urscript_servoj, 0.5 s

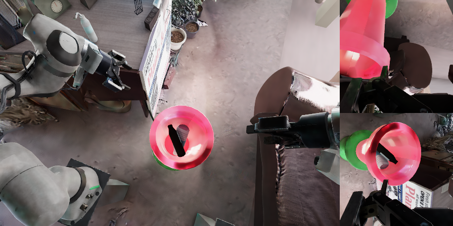R joints 26 -40 -24 -149 25 109 -9, 325 -190 541, -10 62 -78, -11 77 63, 88. L joints -19 -17 25 -153 -47 138 112, 438 270 392, 21 -57 -80, 94 34 1, 88. Camera 124 -16 1041, 34 13 -93, 35 -94 0
servoj([0.4530, -0.7036, -0.4149, -2.5984, 0.4391, 1.8951, -0.1583]) # right
rq_move(1) # right
servoj([-0.3305, -0.2945, 0.4372, -2.6714, -0.8241, 2.4091, 1.9509]) # left
rq_move(0) # left

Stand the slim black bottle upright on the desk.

servoj([-0.4462, -0.2813, 0.0102, -2.6145, -0.3878, 2.3767, 1.6024]) # left
